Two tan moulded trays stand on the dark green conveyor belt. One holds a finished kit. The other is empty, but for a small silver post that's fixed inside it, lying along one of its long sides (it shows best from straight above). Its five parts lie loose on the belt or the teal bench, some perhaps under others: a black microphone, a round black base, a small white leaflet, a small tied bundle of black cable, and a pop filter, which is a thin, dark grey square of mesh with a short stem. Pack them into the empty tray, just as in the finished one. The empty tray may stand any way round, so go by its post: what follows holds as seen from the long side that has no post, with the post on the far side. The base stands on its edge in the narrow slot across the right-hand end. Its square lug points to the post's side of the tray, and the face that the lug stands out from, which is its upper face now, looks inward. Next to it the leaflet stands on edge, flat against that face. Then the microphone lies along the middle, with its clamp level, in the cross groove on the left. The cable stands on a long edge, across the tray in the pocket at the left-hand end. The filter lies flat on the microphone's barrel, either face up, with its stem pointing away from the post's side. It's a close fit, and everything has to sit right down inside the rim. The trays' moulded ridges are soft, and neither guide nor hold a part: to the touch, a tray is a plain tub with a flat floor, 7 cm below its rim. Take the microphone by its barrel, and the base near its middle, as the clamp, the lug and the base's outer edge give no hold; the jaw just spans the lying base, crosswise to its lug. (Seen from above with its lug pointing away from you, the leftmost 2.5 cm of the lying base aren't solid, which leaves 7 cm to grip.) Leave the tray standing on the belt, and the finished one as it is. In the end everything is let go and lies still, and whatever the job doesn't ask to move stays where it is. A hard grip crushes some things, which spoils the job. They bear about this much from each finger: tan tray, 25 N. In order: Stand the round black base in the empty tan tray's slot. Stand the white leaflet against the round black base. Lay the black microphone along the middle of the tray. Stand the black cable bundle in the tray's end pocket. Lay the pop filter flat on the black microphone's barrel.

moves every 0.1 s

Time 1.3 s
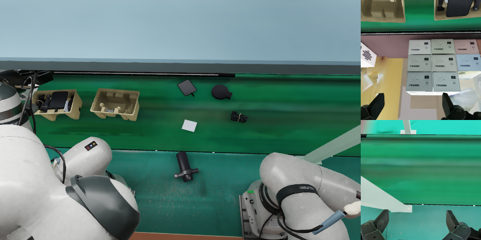C562 R669635308502587548600500496089e569594209 L370635374505555584400500506089e457580243

R490495490498496500500
R479490481497493501500
R473485474496492501500
R482490483498494501500
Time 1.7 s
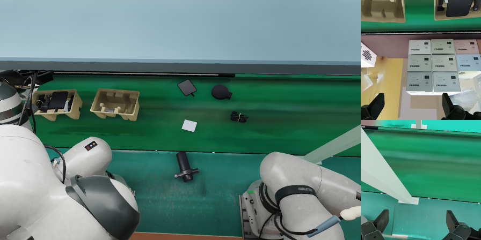C562 R662632300497589545600501505089e565597207 L370635374505555584400500506089e457580243

R481491487497494500500
R477489487496493499500
R469485481495492499500
R479490486497495499500
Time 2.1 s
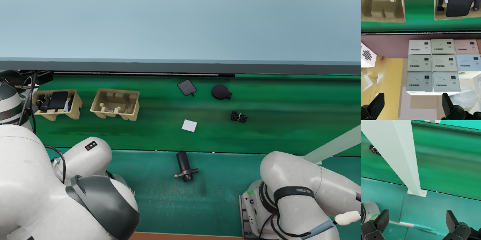C562 R652627294493592539599501515089e561601206 L370635374505555584400500506089e457580243

R479492489496495499500
R475490490495493498500
R467486486493492498500
R478490489496495499500
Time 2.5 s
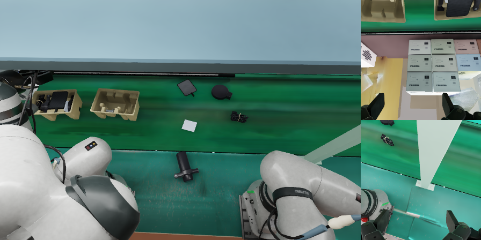C562 R642623289492595532597500524089e557604206 L370635374505555584400500506089e457580243

R478493492496495499500
R473492493495493498500
R464488490493493497500
R476491493496495497500
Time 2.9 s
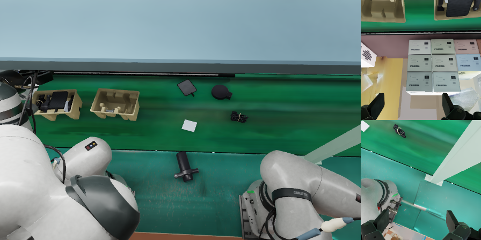C562 R631620286493597524595499533089e554606206 L370635374505555584400500506089e457580243

R478493494496495498500
R472493494494493498500
R463490493492493496500
R476492496495496497500
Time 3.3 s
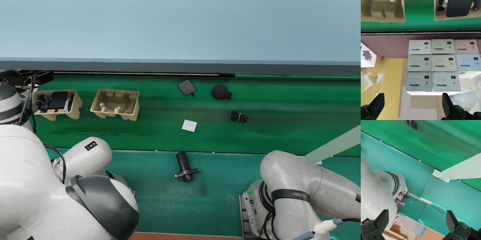C562 R620617283496599515591498541089e552609206 L370635374505555584400500506089e457580243

R477495497496495498500
R472495497494493498500
R462493496492492496500e488504504
R474494497495495497500e486503505
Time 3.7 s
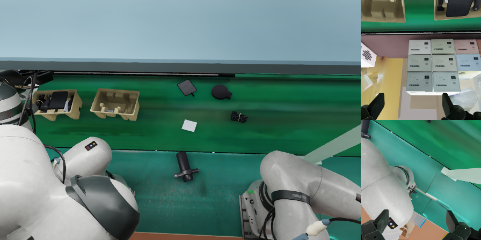C562 R608615282499600506587498549089e549611206 L370635374505555584400500506089e457580243

R476497499496496498500
R471498500494494497500
R462497500492492496500
R475497499495495497500
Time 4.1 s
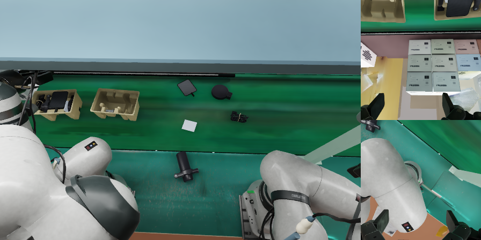C562 R596614281503600498582499557089e546612207 L370635374505555584400500506089e457580243

R476499500496496498500
R471501502495494497500
R461502503493492496500
R474502502496495497500
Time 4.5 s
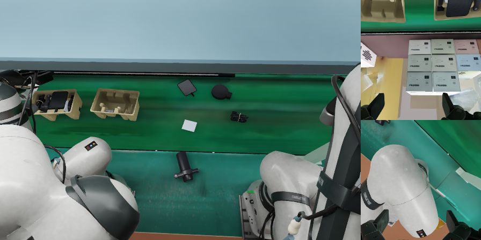C562 R584614282508599491577500564089e545613207 L370635374505555584400500506089e457580243

R477504503496496498500
R473507504496494498500
R464510506494493496500
R476507504497496497500e505501497
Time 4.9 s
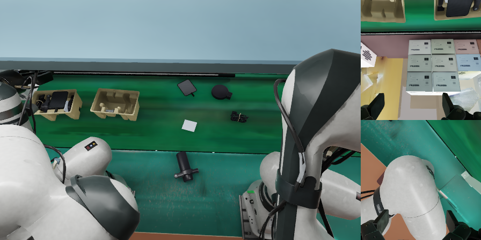C562 R573617284513598485572501570089e544614207 L370635374505555584400500506089e457580243

R478510505497496498500e508501495
R475514507498494499500
R468518509497493497500
R479512507498496498500
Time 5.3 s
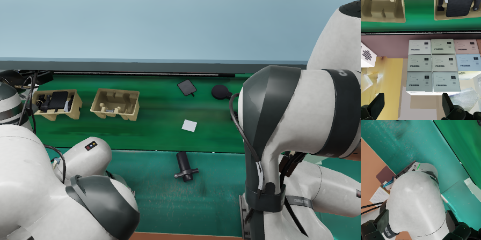C562 R563622286517597483566502575089e546616205 L370635374505555584400500506089e457580243

R482514508499497498500e506501497
R480519510499495499500e513500494
R474526512499493498500
R483518507500496498500
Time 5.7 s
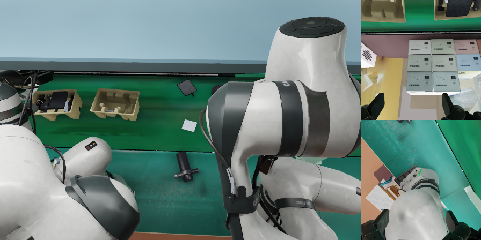C562 R555630290521596483560502580089e549616204 L370635374505555584400500506089e457580243

R486518510501497499500
R483522512501496499500e511500495
R479530514501495498500e518497493
R486521508501496499500
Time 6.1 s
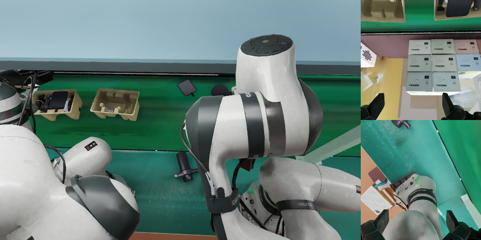C562 R548639294524596485555499583089e550617203 L370635374505555584400500506089e457580243

R488520508502497500500
R487524513502497499500
R484532517502496498500e510496498
R489522511502497499500e516490497
